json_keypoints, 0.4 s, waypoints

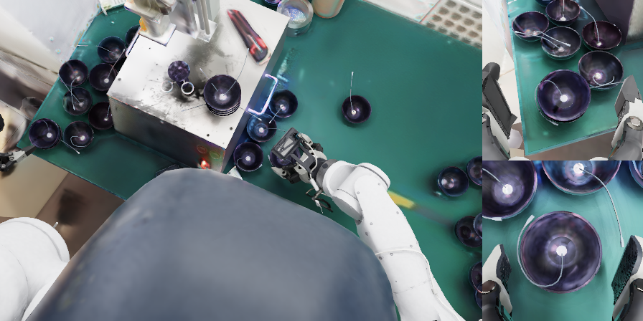R 394 -10 44, 18 69 -70, 97 -26 0, 97. L 147 577 125, 92 -24 -31, -25 -97 0, 96. Camera 169 8 978, 17 8 -98, 44 -90 0
{"right": {"points": [372.3, -92.3, 128.9, 338.0, 5.1, 44.4, 450.6, -25.1, 44.3]}, "left": {"points": [36.8, 606.1, 162.3, 132.6, 520.8, 125.7, 161.9, 633.2, 125.2]}}

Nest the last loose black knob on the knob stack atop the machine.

{"right": {"points": [370.7, -90.0, 119.8, 355.6, 2.2, 35.3, 429.6, -17.6, 35.2]}, "left": {"points": [36.9, 605.9, 162.3, 132.5, 520.4, 125.7, 162.1, 633.2, 125.2]}}
